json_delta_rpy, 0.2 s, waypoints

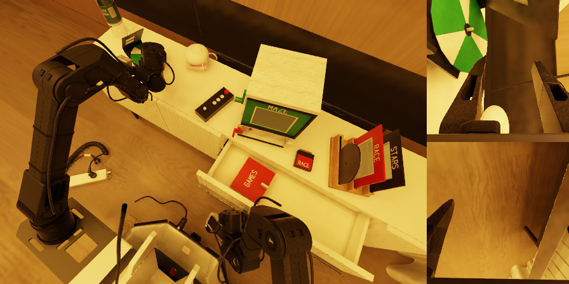R 228 -111 118, 40 0 -91, 91 2 40, 101. L 525 458 402, 61 76 -24, 38 -1 92, 42. Camera 183 -33 919, 32 21 -92, 54 -84 0

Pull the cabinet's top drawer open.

{"right": {"position": {"x": -44.9, "y": -1.1, "z": -5.8}, "rotation": {"roll": -0.4, "pitch": 2.1, "yaw": 0.5}}, "left": {"position": {"x": -2.4, "y": 0.9, "z": 0.1}, "rotation": {"roll": -0.1, "pitch": 0.0, "yaw": 0.1}}}
